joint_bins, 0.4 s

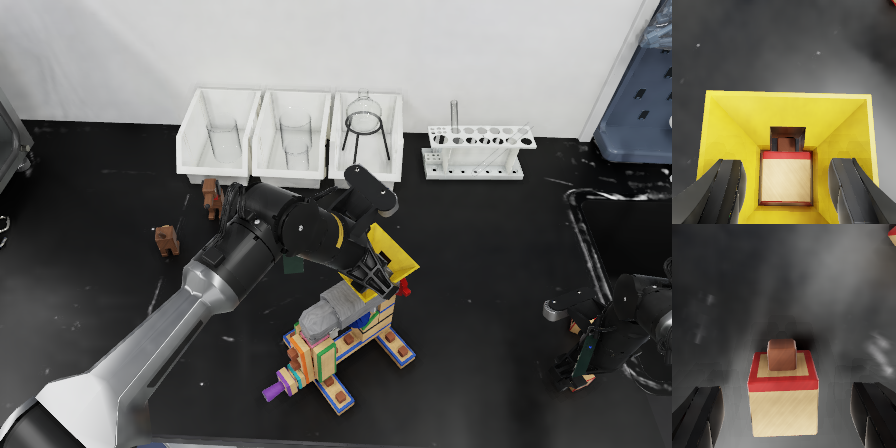R joints -8 110 -68 -1 56 -33, 335 -348 32, -1 -2 -100, 44 -90 1, 60. L joints -33 108 -107 -13 60 20, 386 -1 241, 39 -45 -80, -77 -64 -1, 40. Camera -1 24 766, 65 3 -76, 5 -100 0

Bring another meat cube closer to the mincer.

128 128 128 128 128 128 155 128 128 128 128 128 128 105
